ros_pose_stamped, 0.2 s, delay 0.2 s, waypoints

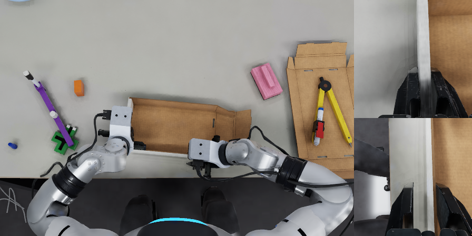R 222 -23 37, 3 69 -72, 100 -4 0, 20. L 295 140 28, 58 -3 -82, -6 -100 -1, 9. Camera 60 6 938, 28 1 -96, 3 -100 0
right_pose: {position: {x: 0.2218, y: -0.0230, z: 0.0368}, orientation: {x: -0.670, y: -0.641, z: -0.269, w: 0.261}}
right_gripper: {position: 0.0201}
left_pose: {position: {x: 0.2948, y: 0.1402, z: 0.0280}, orientation: {x: 0.953, y: -0.031, z: 0.302, w: 0.005}}
left_gripper: {position: 0.0087}

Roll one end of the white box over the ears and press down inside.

right_pose: {position: {x: 0.2257, y: -0.0234, z: 0.0408}, orientation: {x: -0.669, y: -0.641, z: -0.276, w: 0.256}}
right_gripper: {position: 0.0215}
left_pose: {position: {x: 0.2950, y: 0.1393, z: 0.0284}, orientation: {x: 0.951, y: -0.032, z: 0.307, w: 0.002}}
left_gripper: {position: 0.0000}
